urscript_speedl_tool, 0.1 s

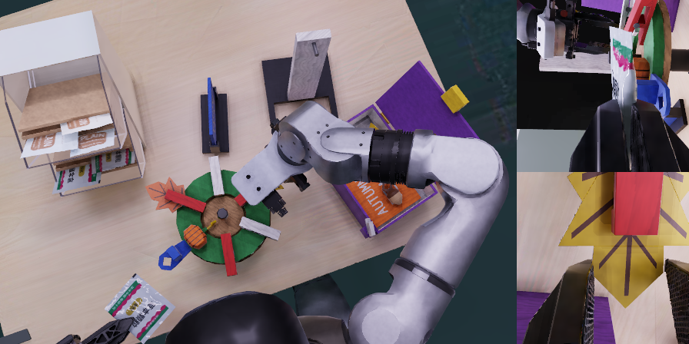R 30 854 177, -18 98 -5, -65 -8 76, 27. L -170 822 -42, 81 6 59, -1 100 -8, 2. Camera 968, 0 98 20, 100 0 0

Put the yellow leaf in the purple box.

speedl(in_tool([-0.054, -0.002, 0.001, 0.00, 0.00, 0.00]), a=5) # right
rq_move(226) # right
speedl(in_tool([0.000, 0.000, 0.000, 0.00, 0.00, 0.00]), a=5) # left
rq_move(255) # left
